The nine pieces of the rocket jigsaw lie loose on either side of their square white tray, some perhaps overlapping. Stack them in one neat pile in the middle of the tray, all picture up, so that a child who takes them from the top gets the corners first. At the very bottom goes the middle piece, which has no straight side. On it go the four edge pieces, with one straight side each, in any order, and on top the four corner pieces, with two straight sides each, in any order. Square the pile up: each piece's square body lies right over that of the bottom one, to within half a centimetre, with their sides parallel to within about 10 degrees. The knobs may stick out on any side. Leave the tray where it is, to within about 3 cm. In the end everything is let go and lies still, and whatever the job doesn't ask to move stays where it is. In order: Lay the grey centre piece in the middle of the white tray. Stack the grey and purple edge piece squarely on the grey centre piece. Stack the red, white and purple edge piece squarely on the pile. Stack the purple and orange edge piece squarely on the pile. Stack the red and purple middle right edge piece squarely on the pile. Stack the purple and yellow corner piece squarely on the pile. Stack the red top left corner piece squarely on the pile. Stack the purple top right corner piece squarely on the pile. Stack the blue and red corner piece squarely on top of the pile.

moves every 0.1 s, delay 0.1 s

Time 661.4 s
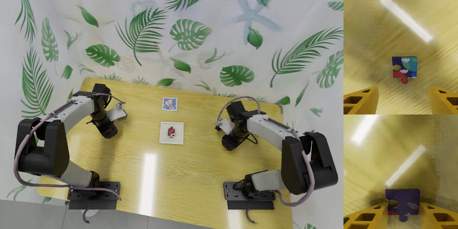C563 R568710321502600501579498562029 L432703337500600500560500420049

R500503497
R500496500502499500506
R499490504506500501500
R497475506509500502500
R495460509512500503500
R486449511510504503500
R476443515508507503500
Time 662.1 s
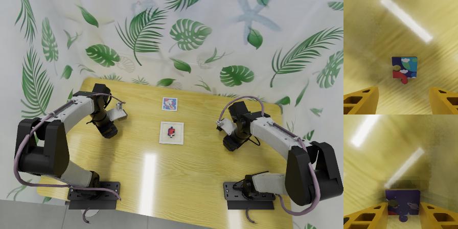C563 R568705320501600505579496562029 L432703337500600499560499420049

R459450519506513504500
R450459520505518505500
R439471520502525505500
R433479518499529505500
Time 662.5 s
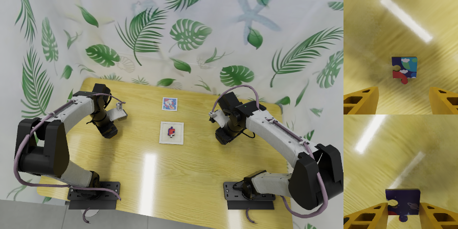C563 R553692324499600507583497555029 L432703337500600499560499420049

R426483518498533504500
R424484518497535503500
R424487518498536502500
R425489518498536501500
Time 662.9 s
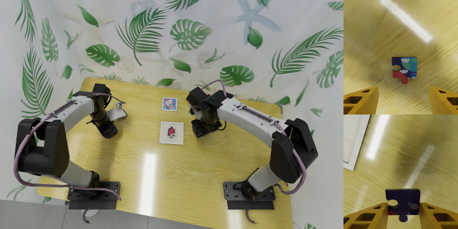C563 R532691328501600502594499535029 L432703337500600499560499420049

R432493516499533501500
R437497515500530501500
R450502511500525501500
R458506509501521501500
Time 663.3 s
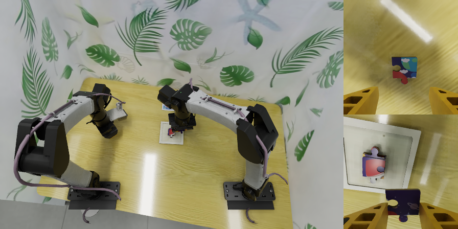C563 R511693333504600498600497508029 L432703337500600499560499420049

R473504505501515501500
R482501503501510502500
R488500503502506503500
R490501503502504503500
